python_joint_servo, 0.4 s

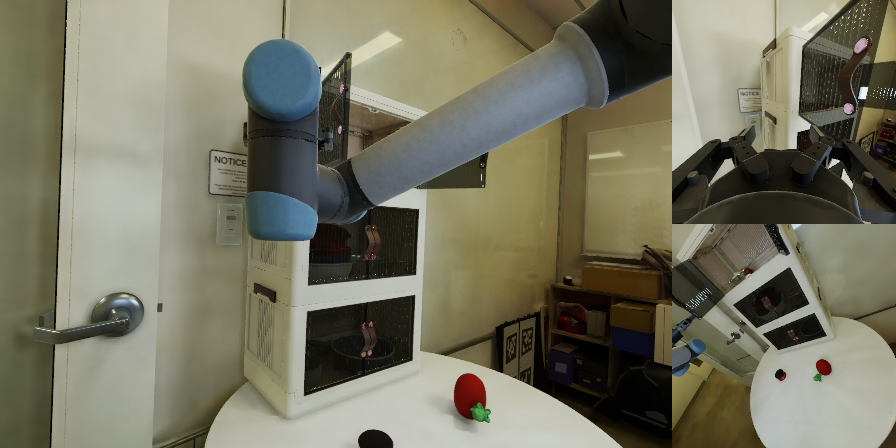R joints -150 -50 76 -205 -147 0, 697 316 601, 89 -46 -1, -46 -89 1, 85. Camera 148 578 471, 83 -56 -1, -56 -83 4
arm.servo_j([-2.618, -0.872, 1.325, -3.579, -2.573, 0.002])
arm.gripper.move(0.085)

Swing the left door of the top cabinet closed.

arm.servo_j([-2.615, -0.879, 1.321, -3.583, -2.575, 0.000])
